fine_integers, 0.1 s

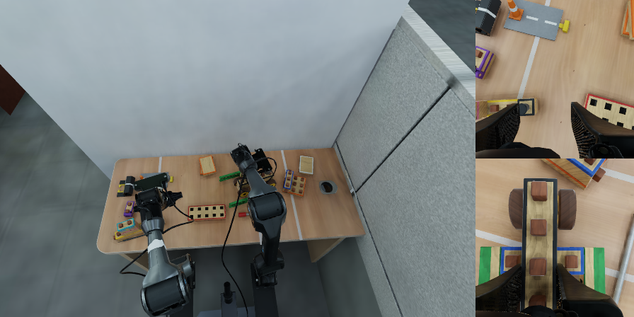R 347 -131 94, 9 -27 -96, -95 -31 -1, 31. L 220 225 165, 37 11 -92, 31 -95 1, 52. Camera -173 -37 1026, 56 -3 -83, -4 -100 0
34744,-13120,9351,23861,-17430,3565,3133,21965,22464,16487,-29943,-4747,-6026,5217

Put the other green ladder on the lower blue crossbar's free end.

35417,-13640,8475,23689,-16986,4098,0,22143,22918,16580,-29740,-4868,-6093,5332
